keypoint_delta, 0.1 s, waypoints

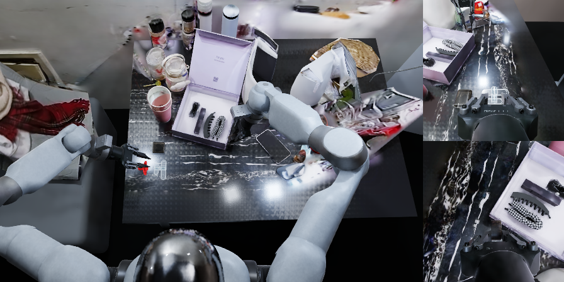R 115 1308 533, -25 97 -7, -29 0 96, 21. L -215 1289 422, 71 71 0, 0 0 -100, 29. Camera 1371, 2 93 37, 100 -2 0

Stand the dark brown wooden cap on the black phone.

R511501497490499521503499481 L500499499502500497501500506
